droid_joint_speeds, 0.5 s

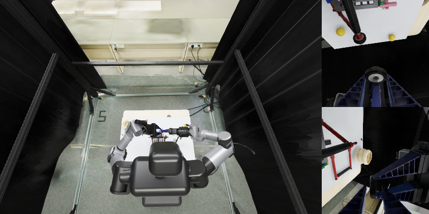R joints -70 -73 99 -110 160 25 30, 322 -26 297, 6 91 -41, -10 41 91, 27. L joints -31 29 -18 -119 65 88 -49, 323 -10 300, 8 -63 -77, 99 -2 12, 35. Camera 40 -1 1440, 42 -1 -91, -2 -100 1

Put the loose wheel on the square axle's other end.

[0.02, 0.07, -0.02, 0.03, -0.02, -0.04, -0.01, 0.74, 0.00, 0.00, 0.00, 0.00, 0.00, 0.00, 0.00, 1.00]
